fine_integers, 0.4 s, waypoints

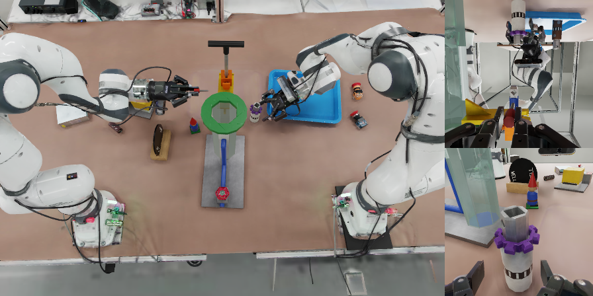R 386 -153 56, -29 85 -45, 95 32 -1, 70. L 391 112 238, -5 -100 0, 100 -5 0, 14. Camera -194 11 1120, 37 1 -93, -3 -100 -2
38608,-15284,5574,-12445,-17261,-7589,6974,39070,11196,23844,12454,11890,-12465,1421

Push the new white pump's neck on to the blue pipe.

38586,-13510,4402,-12840,-17279,-7704,7017,39052,11207,23850,12445,11899,-12490,30
